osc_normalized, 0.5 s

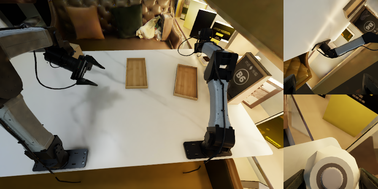R 681 -532 57, 66 -56 -50, -42 -83 37, 61. L 291 155 189, -20 -86 -46, 58 -49 66, 79. Camera -77 -2 559, 57 -6 -82, -7 -100 2

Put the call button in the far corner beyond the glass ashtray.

[-0.002, 0.003, -0.050, 0.004, -0.005, 0.009, 0.03, 0.000, 0.000, 0.000, 0.000, 0.000, 0.000, -0.61]
